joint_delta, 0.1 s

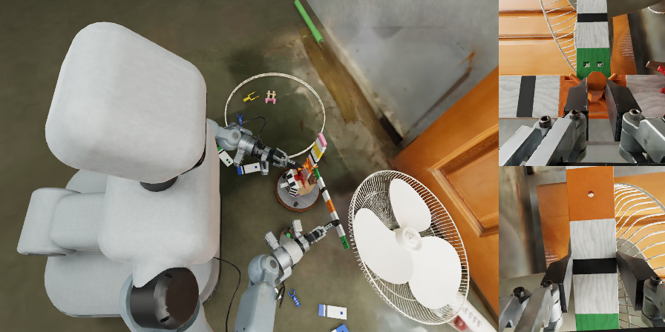R joints 149 -46 115 100 -28 -36 38, 457 -9 310, 86 50 -7, 7 1 100, 40. L joints 103 -66 -32 -101 81 -19 -33, 360 198 311, 90 -45 0, 0 0 -100, 15. Camera 159 -190 1290, 1 38 -93, 100 -3 0

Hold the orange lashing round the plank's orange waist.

R498492500499498496500460 L500500500500500500500485
